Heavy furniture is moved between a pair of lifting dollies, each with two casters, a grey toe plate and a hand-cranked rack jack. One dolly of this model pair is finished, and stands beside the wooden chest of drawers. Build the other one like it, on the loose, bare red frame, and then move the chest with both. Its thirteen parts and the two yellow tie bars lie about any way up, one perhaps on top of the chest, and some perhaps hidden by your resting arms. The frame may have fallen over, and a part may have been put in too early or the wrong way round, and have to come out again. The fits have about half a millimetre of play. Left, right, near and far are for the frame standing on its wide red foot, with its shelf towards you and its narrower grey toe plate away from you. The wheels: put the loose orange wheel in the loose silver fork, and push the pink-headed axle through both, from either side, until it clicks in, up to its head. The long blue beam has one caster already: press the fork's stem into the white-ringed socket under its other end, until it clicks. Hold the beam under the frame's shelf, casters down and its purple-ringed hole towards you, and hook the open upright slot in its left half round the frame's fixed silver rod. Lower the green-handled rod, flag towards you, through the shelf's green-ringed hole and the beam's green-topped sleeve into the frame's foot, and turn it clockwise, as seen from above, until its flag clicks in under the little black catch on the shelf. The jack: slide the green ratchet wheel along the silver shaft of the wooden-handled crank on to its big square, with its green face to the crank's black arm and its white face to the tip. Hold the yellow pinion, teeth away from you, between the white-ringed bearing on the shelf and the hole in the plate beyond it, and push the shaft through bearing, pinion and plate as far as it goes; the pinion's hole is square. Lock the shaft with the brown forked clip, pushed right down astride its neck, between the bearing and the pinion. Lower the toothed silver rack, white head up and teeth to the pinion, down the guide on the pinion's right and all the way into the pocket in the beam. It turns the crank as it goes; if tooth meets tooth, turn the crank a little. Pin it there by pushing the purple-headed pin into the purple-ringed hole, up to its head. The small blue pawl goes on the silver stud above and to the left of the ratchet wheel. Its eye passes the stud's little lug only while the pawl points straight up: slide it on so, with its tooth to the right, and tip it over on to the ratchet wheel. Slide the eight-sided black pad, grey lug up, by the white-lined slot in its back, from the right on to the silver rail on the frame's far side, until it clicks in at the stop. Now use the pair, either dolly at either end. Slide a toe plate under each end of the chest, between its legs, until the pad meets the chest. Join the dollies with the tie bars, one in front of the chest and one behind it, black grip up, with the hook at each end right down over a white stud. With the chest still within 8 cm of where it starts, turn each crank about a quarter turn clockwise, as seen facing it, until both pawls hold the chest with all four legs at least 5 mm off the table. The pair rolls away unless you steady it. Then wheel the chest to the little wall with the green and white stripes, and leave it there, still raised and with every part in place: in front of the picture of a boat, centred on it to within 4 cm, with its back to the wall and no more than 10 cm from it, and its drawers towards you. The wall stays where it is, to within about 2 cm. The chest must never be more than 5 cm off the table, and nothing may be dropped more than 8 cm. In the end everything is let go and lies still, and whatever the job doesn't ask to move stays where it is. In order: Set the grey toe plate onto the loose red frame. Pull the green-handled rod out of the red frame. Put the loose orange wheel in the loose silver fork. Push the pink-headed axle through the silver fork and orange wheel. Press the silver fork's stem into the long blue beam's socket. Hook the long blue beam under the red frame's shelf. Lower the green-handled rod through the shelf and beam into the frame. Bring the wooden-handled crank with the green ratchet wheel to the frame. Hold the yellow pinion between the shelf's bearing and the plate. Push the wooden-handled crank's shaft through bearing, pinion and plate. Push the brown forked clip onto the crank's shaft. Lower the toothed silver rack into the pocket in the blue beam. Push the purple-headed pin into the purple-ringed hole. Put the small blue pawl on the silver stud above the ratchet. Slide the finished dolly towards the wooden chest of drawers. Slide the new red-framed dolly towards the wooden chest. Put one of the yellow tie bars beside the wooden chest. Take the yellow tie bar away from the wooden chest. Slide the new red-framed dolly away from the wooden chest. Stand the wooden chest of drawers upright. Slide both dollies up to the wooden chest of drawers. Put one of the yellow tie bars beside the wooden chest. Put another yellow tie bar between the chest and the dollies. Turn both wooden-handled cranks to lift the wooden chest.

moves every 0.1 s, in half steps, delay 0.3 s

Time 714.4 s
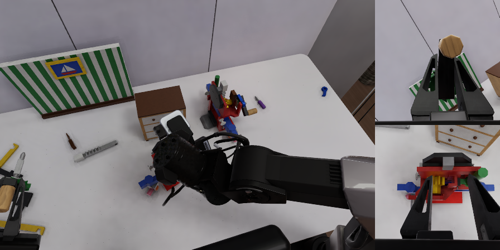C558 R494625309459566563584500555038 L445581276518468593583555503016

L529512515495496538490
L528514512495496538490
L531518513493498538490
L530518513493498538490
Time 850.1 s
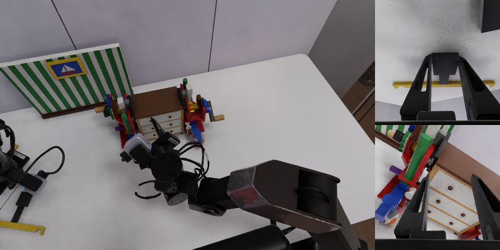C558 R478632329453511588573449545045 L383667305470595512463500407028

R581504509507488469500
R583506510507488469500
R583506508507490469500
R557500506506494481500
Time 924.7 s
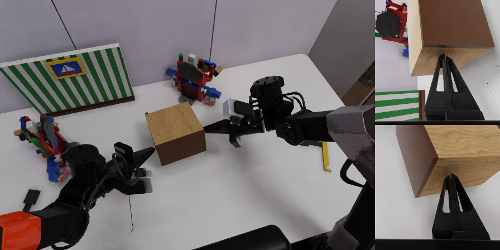C558 R511642330409541504500489599000 L480642317564537567510583445000

R471488485497498503500 L499482498500508494500
R472488488 L498484499501506496500
R476488489501496504500 L502484499501504496500
R476486489499496504500 L502484499500506494500
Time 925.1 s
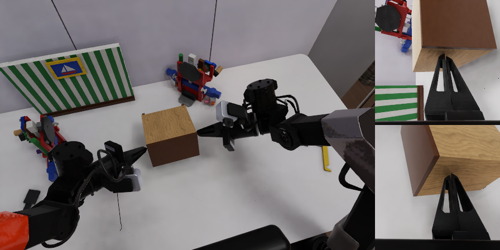C558 R507642328409541504502493600000 L475641317565537566512581443000

R476486491497498503500 L504484501498506491500
R479486494494498505500 L505486504496504493500
R484486499494498505500 L509488505496504493500
R485486502494498505500 L511486505496504493500
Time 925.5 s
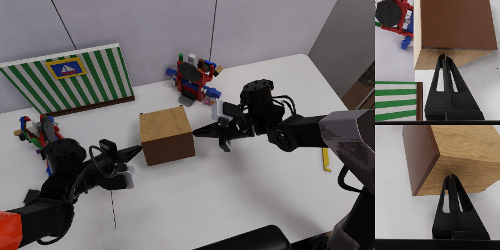C558 R505641327409540505503495600000 L473640318566536566514580442000

R487488500 L512488501500504494500
R489492495 L515488498501506496500
R491494495 L516490496503506497500
R492492493 L516490494503506497500
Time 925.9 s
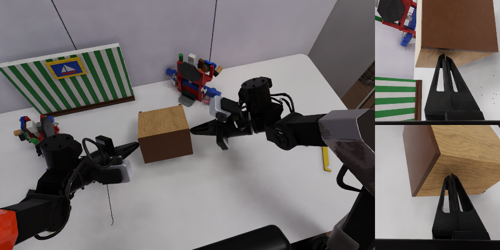C558 R504639328408539505505499600000 L472639320566537566517577439000

R490492493 L516488494503506497500
R490492493 L516490494503506497500
R490492493 L516490494503506497500
R490492493 L516492494503506497500
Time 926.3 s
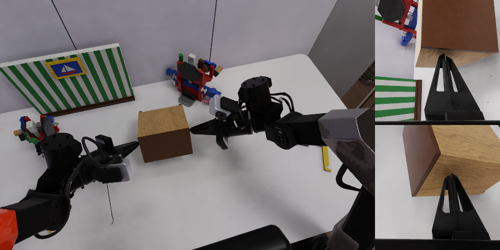C558 R504639328408539505505499600000 L472639320566537566518577439000

R487490500493500502500 L515488500496504493500
R486488506485506502500 L513486506489500486500
R484486512480508503500 L511482512485498481500
R484486512479508502500 L513480514485498481500
R485486514477510501500 L512482516483496480500
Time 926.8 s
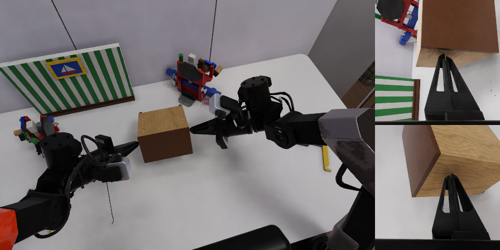C558 R503639329408540505508506599000 L471639321566537565522573436000

R485486516477510501500 L512482516483496480500
R483486516477510501500 L511482518481496480500
R482488518474512503500 L511482518482496478500
R480490517472512502500 L511484520480494477500
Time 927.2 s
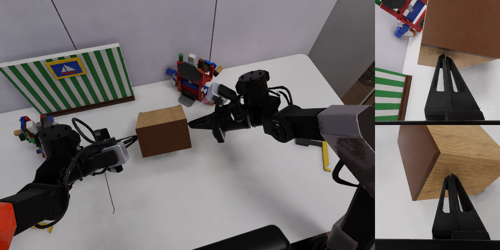C558 R503637333409541507518523596000 L470637324566538565536560429000

R480492519472512502500 L513486520480494477500
R480494519472512502500 L512486522480494477500
R480494517470514502500 L512484522480494477500
R481498515470514502500 L512488522478494477500
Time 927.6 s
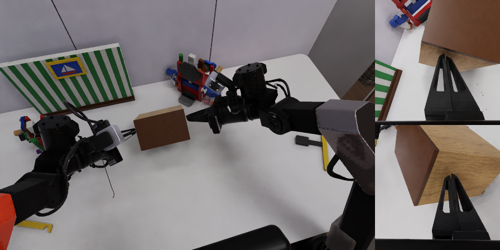C558 R501636337410542510529542586000 L469637329565540564550541424000

R479498515470512502500 L515488521480494477500
R479500515470512504500 L515488521480494477500
R478500517472512504500 L515490521480496477500
R479502515474512503500 L515492521480496477500
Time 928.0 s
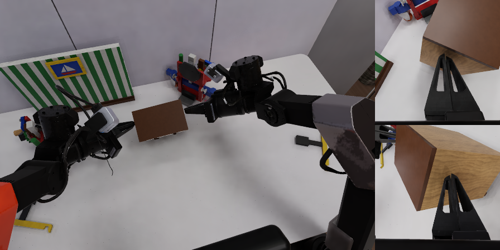C558 R500635342411544512539559571000 L468636334565541564562520424000

R479500515474512503500 L517494520480494477500
R480498513474510505500 L518498518481496480500
R478498510475508505500 L519498514482498482500
R480498503486504504500 L521496508489500486500
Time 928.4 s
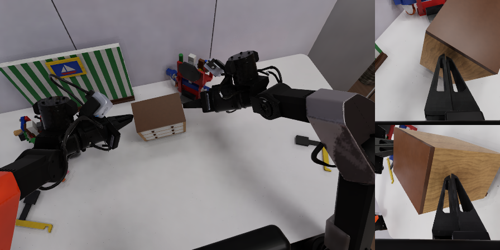C558 R499636347413546515547572551000 L466636338565542563571497429000

R481500501489502503500 L521494506493502488500
R481498501486504504500 L521494506489500486500
R481498501486504504500 L521492506491500487500
R481500501486504504500 L521494506489500486500
